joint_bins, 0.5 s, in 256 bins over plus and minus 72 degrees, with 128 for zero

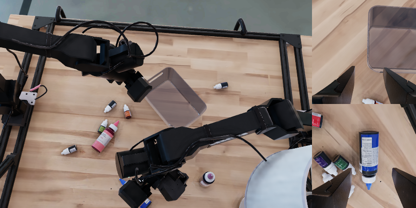R joints 20 136 124 -61 -12 -120, -213 23 103, -29 20 -94, -73 59 35, 42. L joints 8 93 67 -35 -16 -33, 98 81 146, 33 -41 -85, -72 -69 5, 31. Camera -306 -2 912, 38 2 -92, 8 -100 1

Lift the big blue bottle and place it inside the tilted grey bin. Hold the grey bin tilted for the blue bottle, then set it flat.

127 135 131 132 126 128 135 131 137 128 137 131 131 97
